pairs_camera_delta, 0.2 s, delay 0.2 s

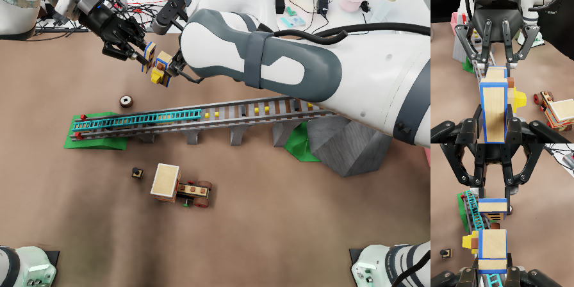R -114 -202 683, -54 21 81, 37 -81 46, 32. L -186 -235 684, 76 55 36, -36 81 -46, 31. Camera 847, 3 -45 -89

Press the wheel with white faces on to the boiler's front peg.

R: position x=+5 y=-1 z=+2 rotation rx=-0.2 ry=+0.3 rz=+0.1 grip=-31 | L: position x=-9 y=-3 z=+9 rotation rx=-1.2 ry=+1.7 rz=-0.9 grip=-31
